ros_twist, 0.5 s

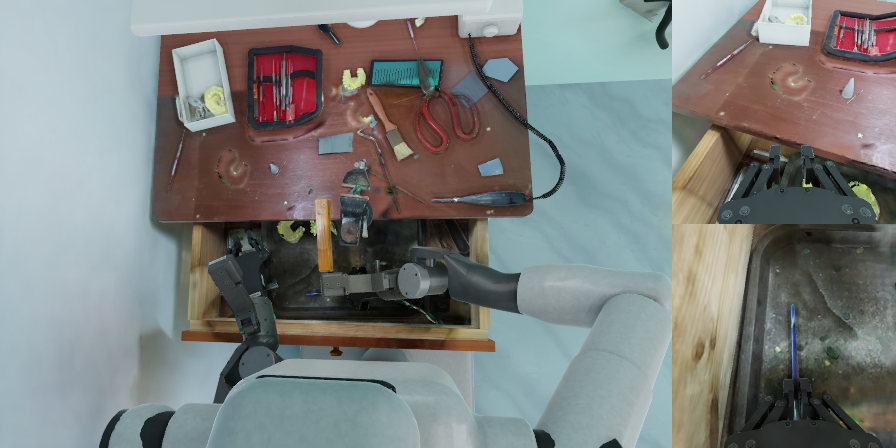R 191 70 -137, -6 64 -76, 99 10 1, 6. L 282 239 46, 86 31 -40, 34 -94 -1, 20. Camera 170 -70 973, 15 14 -98, 2 -99 -14

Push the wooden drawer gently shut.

right_twist: {linear: {x: -0.002, y: 0.001, z: -0.001}, angular: {x: -0.01, y: 0.01, z: 0.01}}
right_gripper: {position: 0.017}
left_twist: {linear: {x: 0.000, y: 0.000, z: 0.000}, angular: {x: 0.00, y: 0.00, z: 0.00}}
left_gripper: {position: 0.021}
